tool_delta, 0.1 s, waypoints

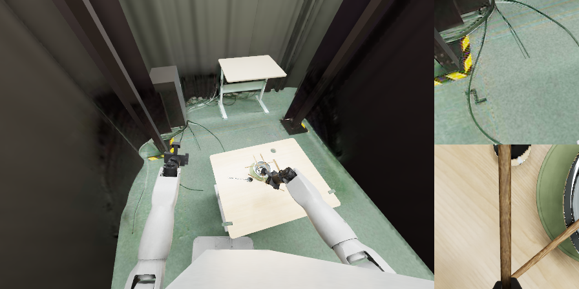R 341 893 316, -28 95 14, 47 1 88, 5. L -234 725 432, -9 61 79, 99 15 0, 89. Base. Camera 999, 0 82 57, 100 -1 0

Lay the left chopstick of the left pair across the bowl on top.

R511522495507500476495 L500500500500500500499 B500500500
